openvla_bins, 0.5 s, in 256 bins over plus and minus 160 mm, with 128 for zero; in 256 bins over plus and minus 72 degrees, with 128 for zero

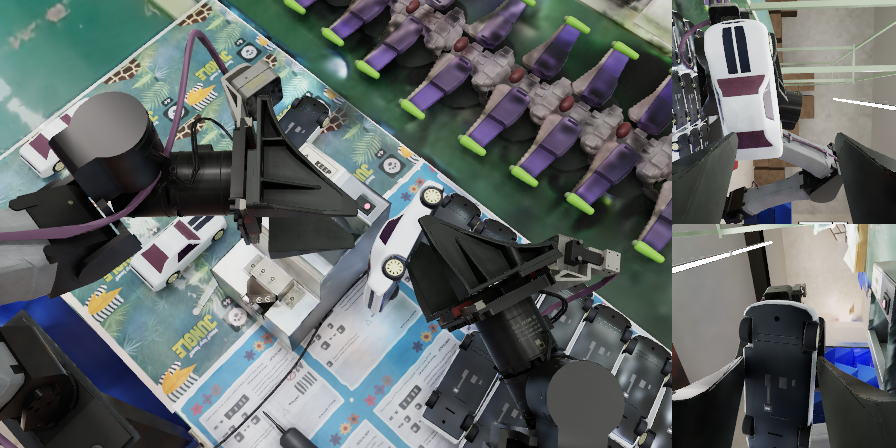R 81 10 571, -44 -88 18, -25 31 92, 54. L 4 -5 533, 100 -2 1, 0 -37 -93, 73. Camera 758, 0 -40 -92

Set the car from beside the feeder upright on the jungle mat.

128 128 128 128 128 128 106 128 129 129 128 128 128 216
